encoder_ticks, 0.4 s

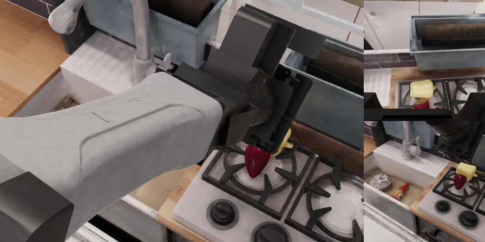R joints -4 81 48 -10 2 -1, 363 -34 266, 73 -9 -68, -9 -100 4, 44. Camera 5 -127 775, 50 30 -81, 52 -85 0
2000,2971,2590,1938,2072,2036,44

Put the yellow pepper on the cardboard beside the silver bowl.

1995,2996,2588,1971,2062,2032,73
